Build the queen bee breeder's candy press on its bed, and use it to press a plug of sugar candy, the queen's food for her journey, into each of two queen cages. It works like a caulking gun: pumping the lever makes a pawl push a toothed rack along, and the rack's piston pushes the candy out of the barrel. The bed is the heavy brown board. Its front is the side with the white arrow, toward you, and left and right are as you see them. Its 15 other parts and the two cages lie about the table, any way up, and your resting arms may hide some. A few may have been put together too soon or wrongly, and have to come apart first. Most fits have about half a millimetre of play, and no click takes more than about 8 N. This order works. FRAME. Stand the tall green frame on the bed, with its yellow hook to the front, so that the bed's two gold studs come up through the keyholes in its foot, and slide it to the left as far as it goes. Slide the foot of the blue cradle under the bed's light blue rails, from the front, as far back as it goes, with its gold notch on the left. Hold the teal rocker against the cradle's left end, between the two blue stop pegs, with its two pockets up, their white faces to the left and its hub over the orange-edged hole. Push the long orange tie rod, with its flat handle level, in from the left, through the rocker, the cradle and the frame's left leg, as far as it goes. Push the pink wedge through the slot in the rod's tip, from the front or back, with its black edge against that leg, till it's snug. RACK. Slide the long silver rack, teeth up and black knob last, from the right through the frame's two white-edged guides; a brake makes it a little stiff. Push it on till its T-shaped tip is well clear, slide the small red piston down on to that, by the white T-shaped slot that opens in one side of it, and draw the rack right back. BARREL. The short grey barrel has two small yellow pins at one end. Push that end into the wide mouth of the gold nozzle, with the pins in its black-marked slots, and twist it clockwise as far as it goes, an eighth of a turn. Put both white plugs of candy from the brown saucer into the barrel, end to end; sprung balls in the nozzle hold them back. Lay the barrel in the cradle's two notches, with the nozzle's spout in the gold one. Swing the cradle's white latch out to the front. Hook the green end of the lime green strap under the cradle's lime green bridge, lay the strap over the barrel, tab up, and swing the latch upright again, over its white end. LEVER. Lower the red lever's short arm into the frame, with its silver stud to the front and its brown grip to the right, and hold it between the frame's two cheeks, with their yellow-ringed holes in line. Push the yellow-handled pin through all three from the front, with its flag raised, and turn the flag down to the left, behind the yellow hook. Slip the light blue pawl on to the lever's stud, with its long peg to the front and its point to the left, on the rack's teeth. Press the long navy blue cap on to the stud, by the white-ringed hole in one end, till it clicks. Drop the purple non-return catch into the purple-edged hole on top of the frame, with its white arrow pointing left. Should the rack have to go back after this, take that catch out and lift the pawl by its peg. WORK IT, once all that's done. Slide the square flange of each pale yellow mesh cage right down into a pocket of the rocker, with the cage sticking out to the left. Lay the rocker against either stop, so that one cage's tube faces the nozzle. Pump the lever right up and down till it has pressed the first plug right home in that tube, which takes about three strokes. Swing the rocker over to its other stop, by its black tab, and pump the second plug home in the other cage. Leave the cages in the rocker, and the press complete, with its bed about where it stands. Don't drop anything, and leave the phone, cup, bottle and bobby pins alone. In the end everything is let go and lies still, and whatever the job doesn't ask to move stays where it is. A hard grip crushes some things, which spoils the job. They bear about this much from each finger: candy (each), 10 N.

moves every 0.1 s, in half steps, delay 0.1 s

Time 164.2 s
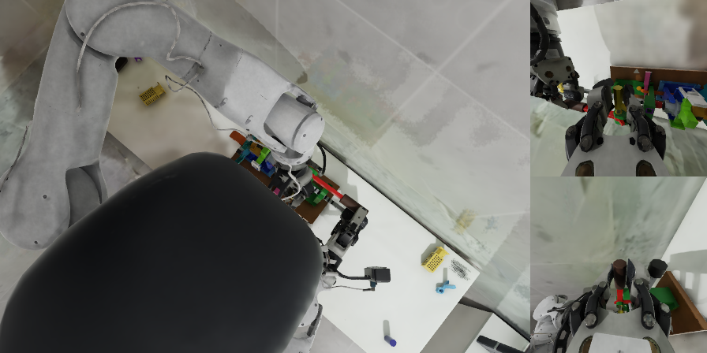C580 R552710268560503580500600496022e488698143 L514712273505592462424528558015e448610320

L501500504526502533490
L502500503520500525490e565468426
L502500503512500513490e539474448
L504500505507502503490
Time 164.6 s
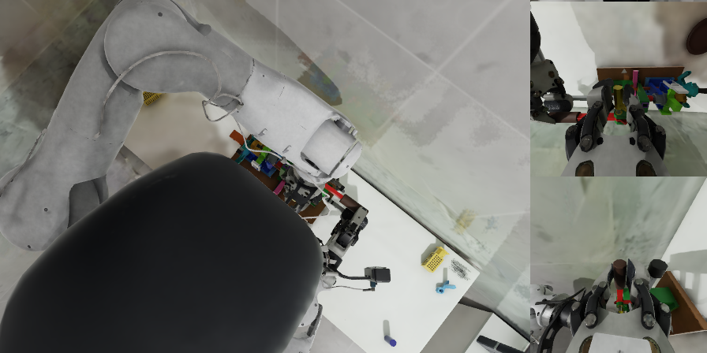C580 R552710268560503580500600496022e488698143 L513712273484596477421502561015e462605309

L502500503
L502500503
L502500503
L502500503
L502500503
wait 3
R500500500500500500514
R500500500500500500508
R498500501500500500506
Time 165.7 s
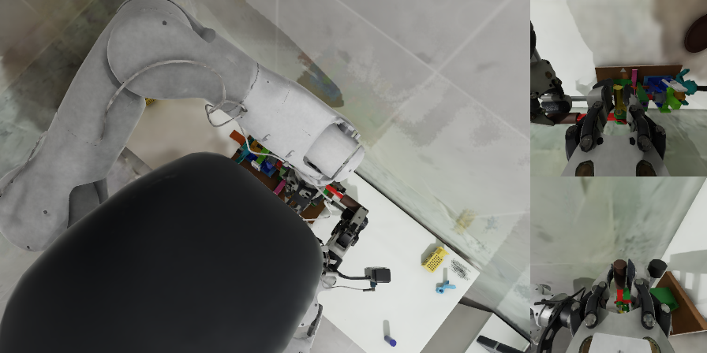C580 R552710268560503580500600496027e488698143 L513712274484596479421500562015e463604306

R497500502
R497500502
R497500502
R497500502 L502498503505500506490
L507498510511500512490
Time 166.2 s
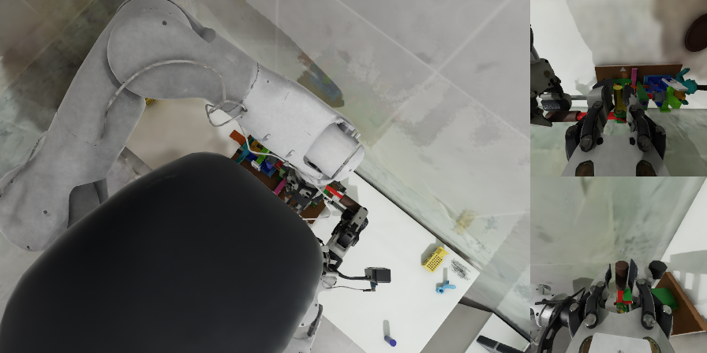C580 R552710268560503580500600496030e488698143 L514712274483596480421499562015e463604306

L512500513507500507490e529484455
L514500517e518480460
L513500518497500490490
L509500509490500483490
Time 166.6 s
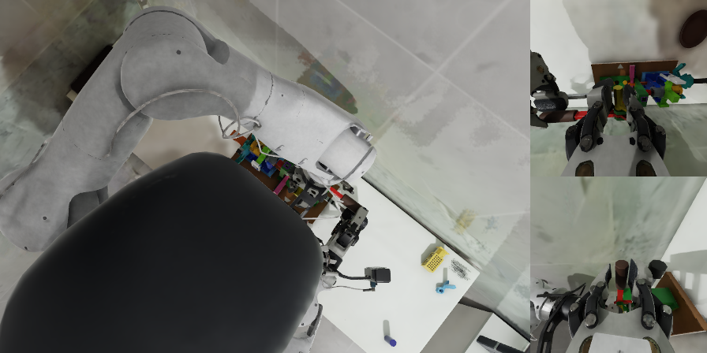C580 R552710268560503580500600496030e488698143 L515712276480596482422495562015e467602300

L504498505492500489490e484490509
L504500505e500492493
L504500505
L504500505
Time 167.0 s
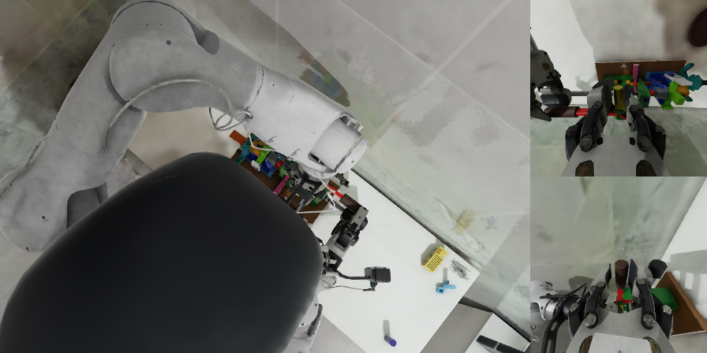C580 R552710268560503580500600496030e488698143 L516712276485596478422502562015e464600302

L504500505
L504500505
L504500505
L504500505
L504500505
L504500505
L504500505
L504500505
L504500505
L505500504491500487490
L505500504480500472490
L505500504473500463490
L506500501471498459490
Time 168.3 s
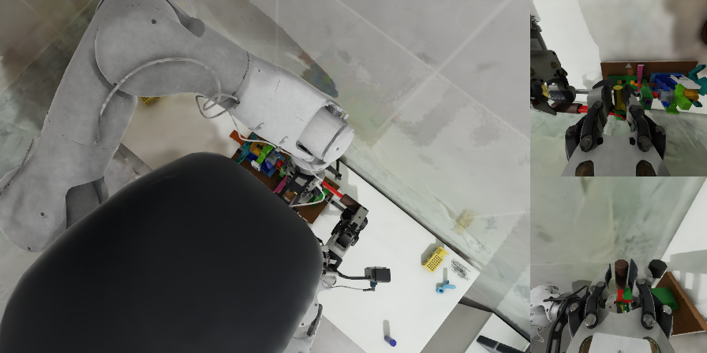C580 R552710268560503580500600496030e488698143 L516712276497595469423518562015e458601307

L504498499470498458490
L504498499470498458490
L504498499474496467490e434548555
L504498499479496474490e445546544
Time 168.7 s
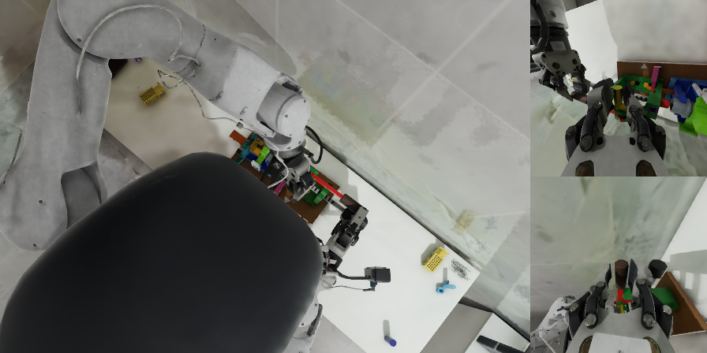C580 R552710268560503580500600496030e488698143 L516712276523583450433551554015e444606320

L504498499488498487490
L503500500496498495490
L503500500499498498514
L503500500499498498506
